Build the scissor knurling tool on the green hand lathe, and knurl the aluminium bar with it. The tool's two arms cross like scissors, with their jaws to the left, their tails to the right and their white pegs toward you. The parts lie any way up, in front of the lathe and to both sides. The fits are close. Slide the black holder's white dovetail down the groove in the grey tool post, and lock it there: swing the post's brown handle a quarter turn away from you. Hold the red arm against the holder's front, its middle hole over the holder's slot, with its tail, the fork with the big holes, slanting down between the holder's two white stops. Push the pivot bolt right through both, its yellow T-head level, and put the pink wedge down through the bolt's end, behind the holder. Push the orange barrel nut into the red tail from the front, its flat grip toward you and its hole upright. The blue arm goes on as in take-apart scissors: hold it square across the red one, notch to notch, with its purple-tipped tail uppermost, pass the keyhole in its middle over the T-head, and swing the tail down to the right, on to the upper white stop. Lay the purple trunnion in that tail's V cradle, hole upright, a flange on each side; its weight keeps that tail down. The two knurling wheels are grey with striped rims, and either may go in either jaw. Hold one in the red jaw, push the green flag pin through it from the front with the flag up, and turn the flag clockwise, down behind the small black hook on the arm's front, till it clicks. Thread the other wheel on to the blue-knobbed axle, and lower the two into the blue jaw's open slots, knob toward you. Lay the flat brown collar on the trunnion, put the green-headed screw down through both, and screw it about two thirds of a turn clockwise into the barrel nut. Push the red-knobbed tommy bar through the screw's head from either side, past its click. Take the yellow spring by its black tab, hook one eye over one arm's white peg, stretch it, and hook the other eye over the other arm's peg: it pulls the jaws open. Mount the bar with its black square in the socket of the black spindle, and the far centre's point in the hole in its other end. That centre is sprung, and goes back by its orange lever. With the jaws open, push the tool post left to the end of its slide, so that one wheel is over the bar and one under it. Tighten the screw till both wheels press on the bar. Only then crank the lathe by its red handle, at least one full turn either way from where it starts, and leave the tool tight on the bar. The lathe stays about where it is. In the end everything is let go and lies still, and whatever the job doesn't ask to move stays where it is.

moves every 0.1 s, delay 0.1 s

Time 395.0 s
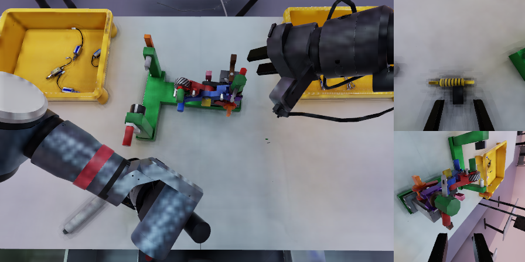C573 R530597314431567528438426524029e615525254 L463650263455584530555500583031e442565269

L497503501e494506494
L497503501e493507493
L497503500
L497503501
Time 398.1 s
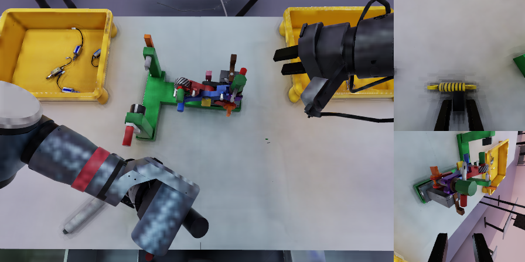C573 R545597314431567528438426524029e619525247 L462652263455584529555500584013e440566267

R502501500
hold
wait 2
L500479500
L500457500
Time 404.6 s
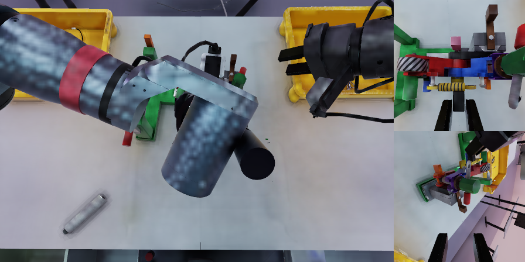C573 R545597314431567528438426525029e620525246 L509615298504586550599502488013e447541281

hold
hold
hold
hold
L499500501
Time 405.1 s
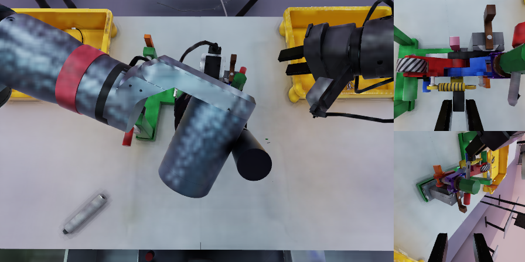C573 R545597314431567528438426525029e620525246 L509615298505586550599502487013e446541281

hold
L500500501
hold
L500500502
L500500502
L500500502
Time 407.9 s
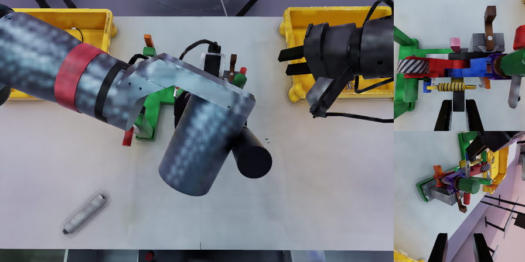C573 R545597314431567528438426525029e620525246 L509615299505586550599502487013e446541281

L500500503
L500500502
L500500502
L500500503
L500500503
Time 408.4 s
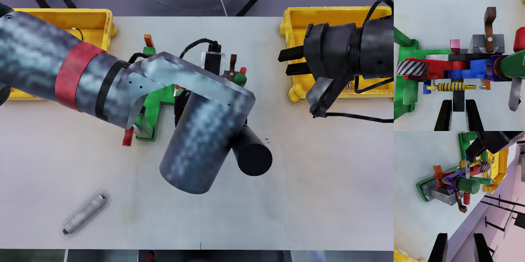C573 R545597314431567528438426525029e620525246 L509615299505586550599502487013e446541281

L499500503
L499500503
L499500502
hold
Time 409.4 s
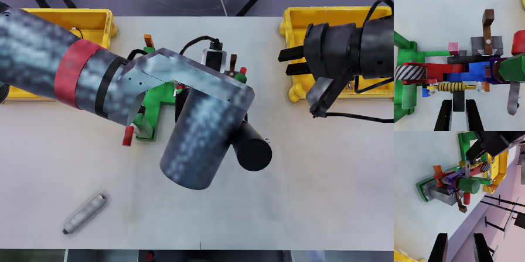C573 R545597314431567528438426525029e620525246 L510615300506586550599502485013e446540282

L503500497500504500490
L504500496500506500490
L504500495500506499490
L504499495500505499490
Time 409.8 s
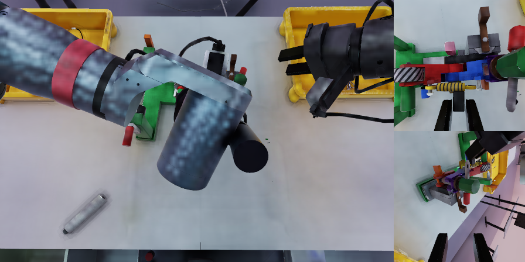C573 R545597314431567528438426525029e620525246 L510615300508586550598502480013e445540282

L504500495499506500490
L504500495499506500490
L504499495500506499490
L505499494500506499490
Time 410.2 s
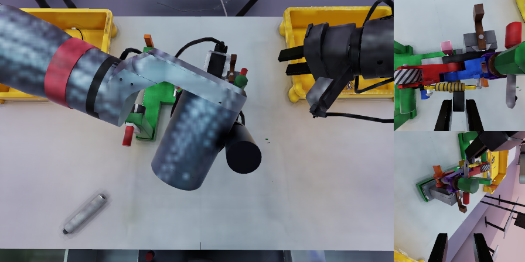C573 R545597314431567528438426525029e620525246 L510615299511586549596503474013e444539282

L505499495499504499490
L506499495499503499490
L507499495
L508500494
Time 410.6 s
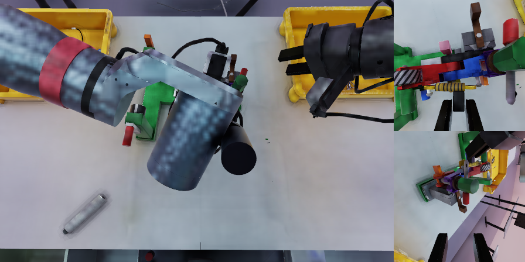C573 R545597314431567528438426525029e620525246 L510615299511587549596503472013e444539282

L509500494
L508500495
L507500496
L507500496
L507500496
L507500496
L507500496
L507499496
L507499496
L508500496
L509500496500500499490
L500500500500500500490
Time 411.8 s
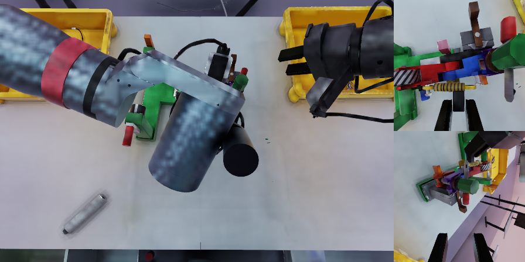C573 R545597314431567528438426525029e620525246 L511615299511587549596504472013e444539282

L500500500500500500490
L501499499
L502499497
L503500498
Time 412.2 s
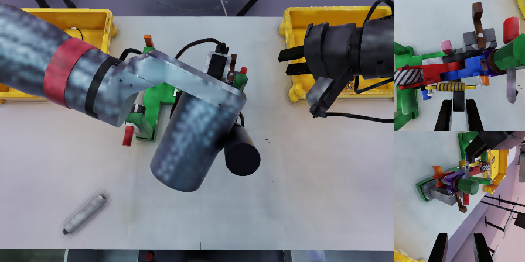C573 R545597314431567528438426525029e620525246 L510615299510586549596504473013e444539282

L503500497
L502500496
L502500496
L502500495
L501500495
L502500495
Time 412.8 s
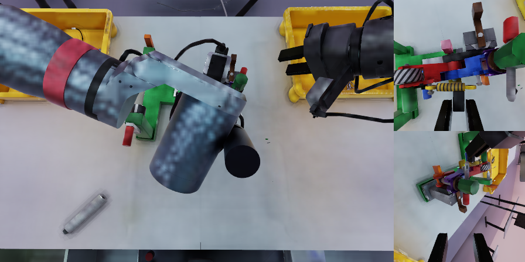C573 R545597314431567528438426525029e620525246 L510615299510586549596504473013e444539282

L502500496
L502501497
L502501497
L502501497
L502500497
L501500498
hold
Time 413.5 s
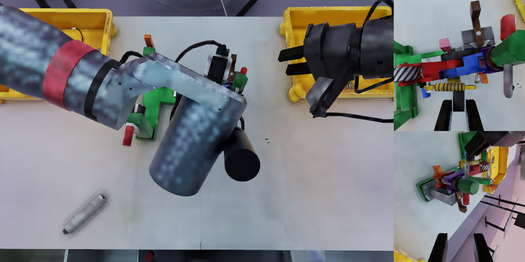C573 R545597314431567528438426525029e620525246 L510615298510586549596504473013e445539282

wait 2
L501500499500499500490
L502500499500498500490
L502500499500497500490
L502500500500496500490
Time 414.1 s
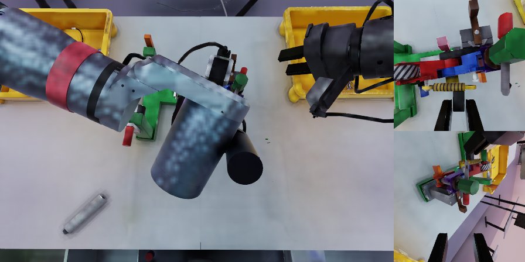C573 R545597314431567528438426525029e620525246 L511615297510586550597504474013e446539282

L502501500500497500490
L500500500500500500490
L500500500
hold
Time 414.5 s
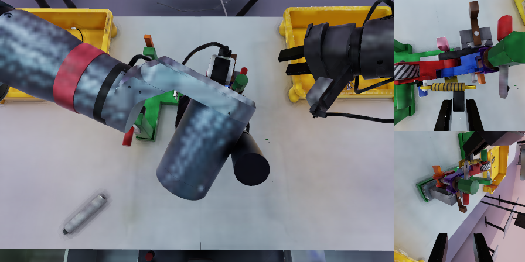C573 R545597314431567528438426525029e620525246 L512615297509586550597504476013e447540282

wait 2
L499500499
L499500498
L499500498
L499500497
L499500497
L499501498
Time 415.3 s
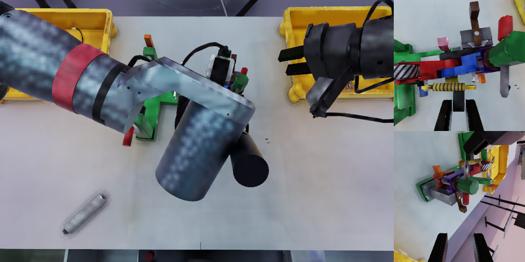C573 R545597314431567528438426525029e620525246 L511615297509586550597504476013e447540282

L499501498
L499501498
L499501498
L499501498
L499501498
L499501498
L500501498500498500490
L501501498500496500490
L500500500500500500490
L500500500500500500490
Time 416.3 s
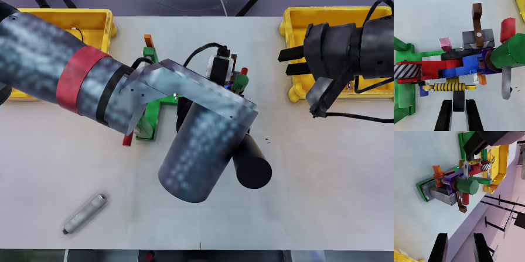C573 R545597314431567528438426525029e620525246 L511615297508586551597504478013e447540282

hold
L500500501
L500500501
hold
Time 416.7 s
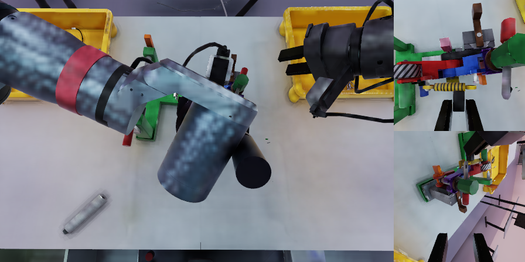C573 R545597314431567528438426525029e620525246 L511615298508586551598504478013e447540282

hold
L499500499
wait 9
L500500499500499500490
L501500498500498500490
L500500500500500500490
L500500500500500500490
hold
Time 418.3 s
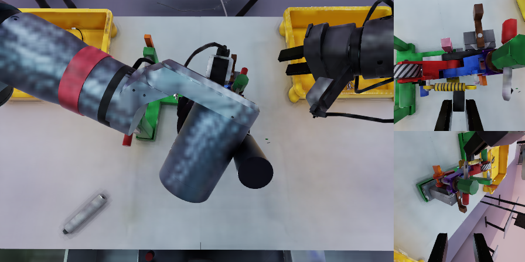C573 R545597314431567528438426525029e620525246 L511615298507585551598504479013e448540282

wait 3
L499500499
L499501498
L499501498
L499501498
L500501498
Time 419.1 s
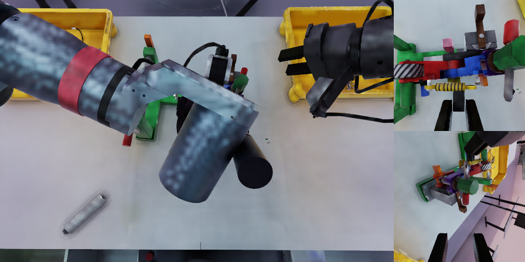C573 R545597314431567528438426525029e620525246 L511615298507585552598504480013e448540282

L500501498
L499501498
L499501498
L500501498
L500501498
L500501498
L500501497500499500490
L501501497500498500490
L500500500500500500490
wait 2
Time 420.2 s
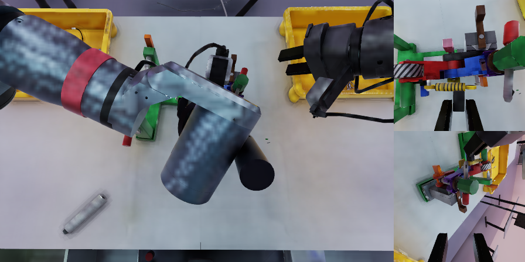C573 R545597314431567528438426525029e620525246 L511615298506585552598504481013e448541282

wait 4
L500500499
L500500498
L499500497
L499500497
L500500497
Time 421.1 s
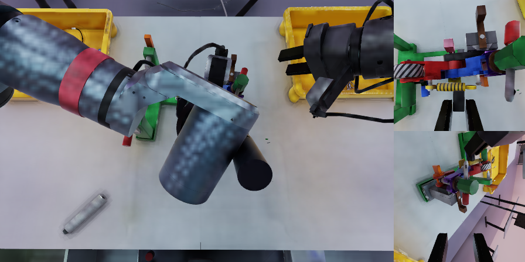C573 R545597314431567528438426525029e620525246 L511614298506585553598504481013e448540282

L500500497
L500500497
L500500497
L500500497
L500500497
L500500498
L500500498
L501500498500498500490
L502500498
L504501497499498500490
L504501497499497500490
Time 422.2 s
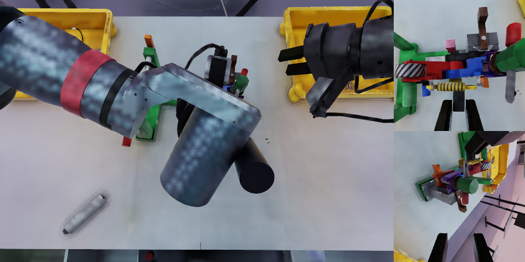C573 R545597314431567528438426525029e620525246 L511614298505585553598505483013e448541281

L504501497499497500490
L504501497
L504501497499498499490
L500500500500500500490
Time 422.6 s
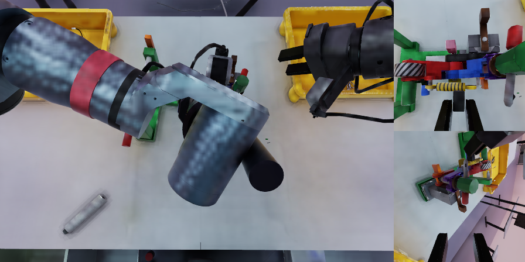C573 R545597314431567528438426525029e620525246 L511614298503585553599505487013e450541281

L500500500500500500490
L500500500
L500500501
L500500502
L500500502
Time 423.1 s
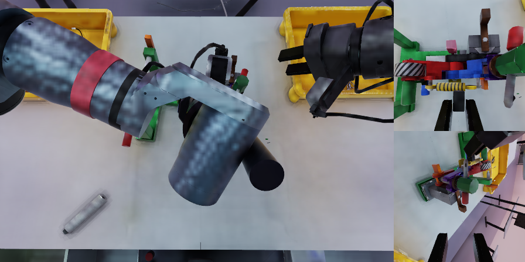C573 R545597314431567528438426525029e620525246 L511614298503585553599505487013e450541281

hold
hold
L499500501
L499500500
L499500499
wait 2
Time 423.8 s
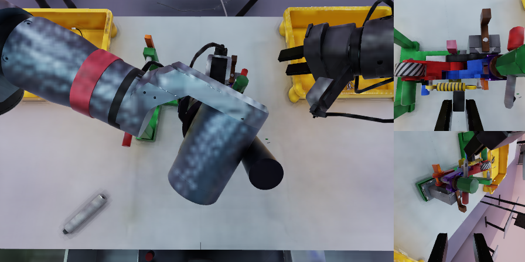C573 R545597314431567528438426525029e620525246 L511614298503585553599505487013e450541281

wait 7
L500500499
L501500499
L502500499500499500490
L503500499
L504500499499499500490
L504500499
L505501499499499500490
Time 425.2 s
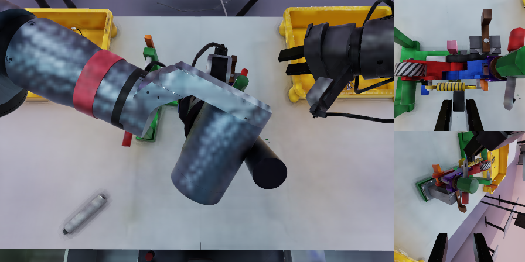C573 R545597314431567528438426525029e620525246 L511614298502585553599505489013e451541281

L500500500
L500500500
hold
hold
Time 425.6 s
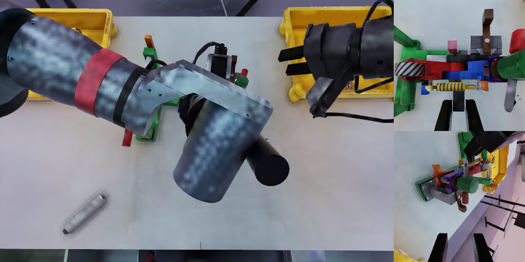C573 R545597314431567528438426525029e620525246 L511614298501585552599505490013e451541281

hold
L500500499
L500500498
L500500497
L499500497
L499500497
L500500497
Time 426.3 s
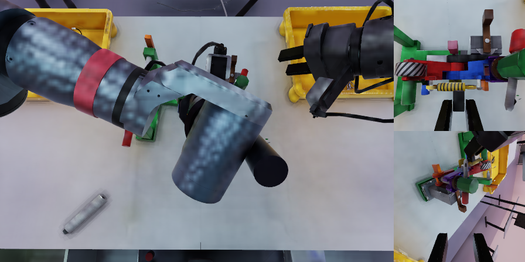C573 R545597314431567528438426525029e620525246 L511614298502585552599505489013e451542281

L500500497
L500501497
L500501497
L500501497
L500500497
L500500497
L501501497
L503501497500499501490
L503501497
L504501497
L504501498
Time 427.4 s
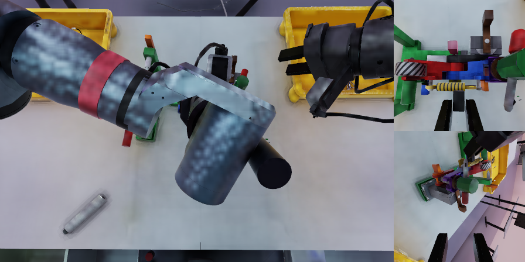C573 R545597314431567528438426525029e620525246 L511614298500585553599505490013e452542281

L500500500
hold
L500500500
hold
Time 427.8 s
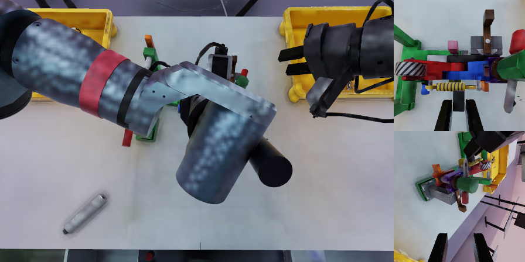C573 R545597314431567528438426525029e620525246 L511614298500585553599506491013e452542281

hold
L500499499
L499499498
L499499497
L500500497
L500500497
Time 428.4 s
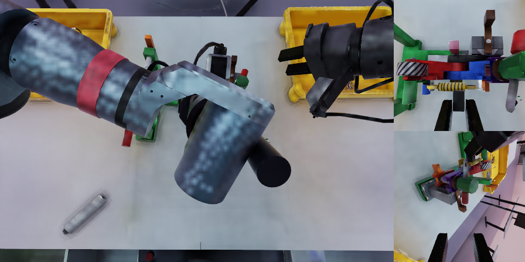C573 R545597314431567528438426525029e620525246 L511614298500585553599505491013e451541281

L500500497
L500500497e504496501
L500500498e504496501
L501500498
L501500498
